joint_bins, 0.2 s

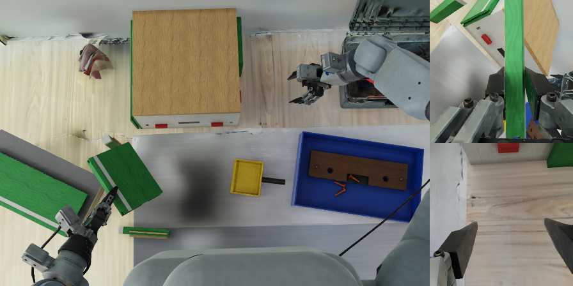R joints 6 53 -89 52 45 13 -45, 501 -203 128, 0 53 -85, 100 0 0, 69. L joints 155 -31 -45 -127 -107 -20 15, 211 272 298, 77 -31 -56, 34 -54 77, 18. Camera 133 31 1330, 18 -1 -98, -3 -100 0

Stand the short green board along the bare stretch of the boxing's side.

128 128 128 128 128 128 128 177 118 135 133 123 134 130 114 0
